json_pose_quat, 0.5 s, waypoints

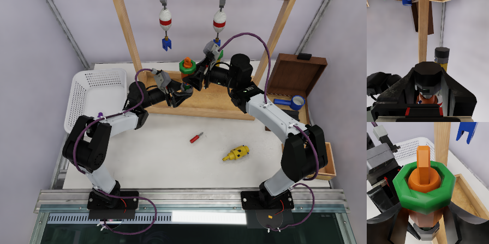R 380 4 321, 39 92 0, 92 -39 -1, 44. L 378 11 230, 37 -92 9, 93 37 0, 46. Camera -180 3 948, 50 2 -87, 0 -100 -2
{"right": {"position": [0.380, 0.004, 0.321], "rotation": [0.395, -0.591, -0.388, -0.587], "gripper": 0.044}, "left": {"position": [0.378, 0.011, 0.230], "rotation": [0.611, 0.377, 0.559, -0.415], "gripper": 0.046}}

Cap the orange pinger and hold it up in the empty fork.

{"right": {"position": [0.381, 0.004, 0.322], "gripper": 0.030}, "left": {"position": [0.378, 0.009, 0.236], "rotation": [0.606, 0.381, 0.562, -0.415], "gripper": 0.032}}
